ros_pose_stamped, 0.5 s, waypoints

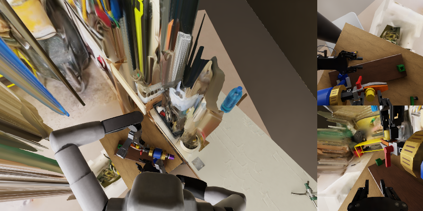R 256 133 25, 46 88 -13, 82 -48 -33, 28. L 339 142 124, -15 3 -99, 42 91 -4, 33. Camera 37 12 1202, 47 2 -88, 5 -100 1
right_pose: {position: {x: 0.2565, y: 0.1331, z: 0.0252}, orientation: {x: -0.699, y: -0.276, z: -0.500, w: 0.432}}
right_gripper: {position: 0.0277}
left_pose: {position: {x: 0.3387, y: 0.1425, z: 0.1240}, orientation: {x: -0.216, y: -0.973, z: 0.004, w: 0.077}}
left_gripper: {position: 0.0329}

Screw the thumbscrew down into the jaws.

right_pose: {position: {x: 0.2565, y: 0.1331, z: 0.0252}, orientation: {x: -0.698, y: -0.275, z: -0.500, w: 0.432}}
right_gripper: {position: 0.0275}
left_pose: {position: {x: 0.3375, y: 0.1422, z: 0.1240}, orientation: {x: 0.172, y: -0.982, z: -0.024, w: 0.074}}
left_gripper: {position: 0.0327}
